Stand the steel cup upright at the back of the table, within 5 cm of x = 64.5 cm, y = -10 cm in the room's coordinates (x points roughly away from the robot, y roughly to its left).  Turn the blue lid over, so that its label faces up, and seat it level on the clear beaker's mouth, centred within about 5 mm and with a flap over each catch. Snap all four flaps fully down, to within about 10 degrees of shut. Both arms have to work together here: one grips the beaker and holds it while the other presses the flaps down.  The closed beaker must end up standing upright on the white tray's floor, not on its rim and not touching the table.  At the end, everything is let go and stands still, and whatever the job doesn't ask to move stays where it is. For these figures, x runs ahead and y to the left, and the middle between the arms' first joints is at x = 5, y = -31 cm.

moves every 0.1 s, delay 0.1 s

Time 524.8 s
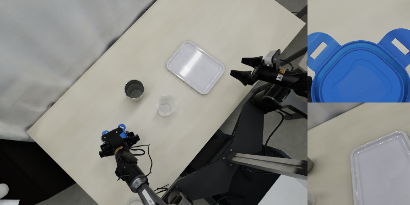C580 R582685317422546542562548562099 L460714249464584540588516545088

R475488479468498504500 L500454526526487509500
R471486476464499504500 L502461521522492506500
R468484473461499504500 L510457523525495503500
R467482472460498503500 L513453525528495502500
R478488481473498502500 L512459522525498501500
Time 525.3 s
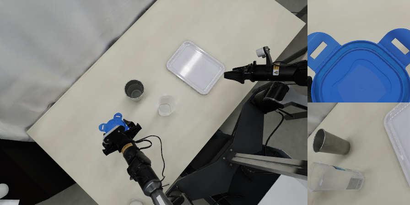C580 R569678307418555513556577530099 L463698260449563558577504563088

R477486480473498501500 L521455524528503497500
R473483478470498500500 L532449527532506495500
R466478473464497499500 L546443529536510490500
R464475470461496499500 L554441528537513488500
R463474469460495498500 L560444522534516484500
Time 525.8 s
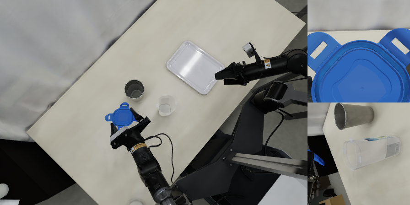C580 R559672299417555490555583500099 L473683269456542579579476557088

R464472469460495498500 L564448517530519482500
R464471469460494497500 L567453510526521479500
R463470470460494496500 L571457505524523478500
R466472474464494495500 L573462498520525477500
R470474476467494495500 L574465492517526477500
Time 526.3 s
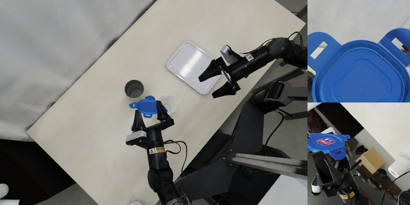C580 R542660288421542455561567457099 L502665275489515598574436518088

R479479482475495497500 L568470489512526479500
R486485486482496498500 L561474487509525481500
R493492492490497499500 L546480489507519487500
R496496495495497499500 L534485491505514491500
R498498497497498499500 L519489494504508495500
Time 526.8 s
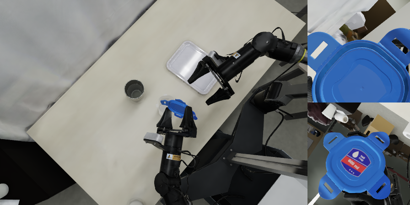C580 R536655284424533444564555446099 L522658272518503598558419492088

R499498497498498499500 L510491496503504498500
R500498497 L506492497503502500500
R500499497 L505493497503502500500
R500500498 L503493498503502501500
L503493498503501501500
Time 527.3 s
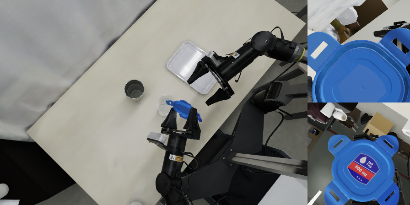C580 R536655283425533443565553446099 L525657271522501597555417488088

L502494498
L500496499
L500497500
hold
hold
